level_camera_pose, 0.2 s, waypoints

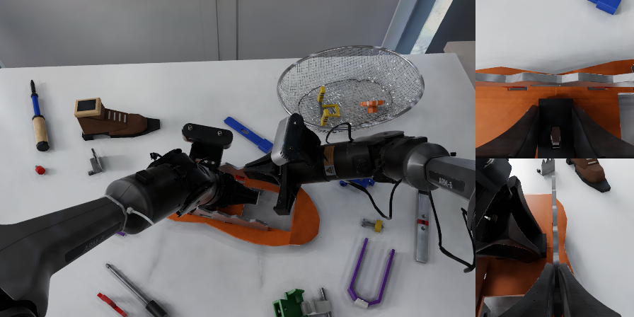R 26 564 354, -84 50 21, 24 0 97, 5. L -40 594 339, 12 87 48, 97 1 -25, 28. Camera 643, 0 83 56, 100 0 0
R507641339416550521524500597005 L490649335512587548597501475028

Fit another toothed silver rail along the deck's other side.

R507642340416550521524499597000 L490649335512587548597501475001
